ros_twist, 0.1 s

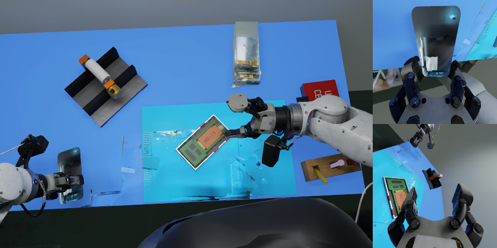R 396 -114 178, 17 98 -2, 58 -9 81, 92. L 327 318 68, 5 -33 -94, 5 -94 33, 69. Camera 191 26 1005, 25 -5 -97, -19 -98 0

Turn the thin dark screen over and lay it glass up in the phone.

right_twist: {linear: {x: 0.042, y: 0.084, z: -0.030}, angular: {x: -0.05, y: -0.40, z: 0.23}}
right_gripper: {position: 0.092}
left_twist: {linear: {x: 0.009, y: -0.113, z: 0.045}, angular: {x: -0.46, y: 0.16, z: 0.07}}
left_gripper: {position: 0.028}
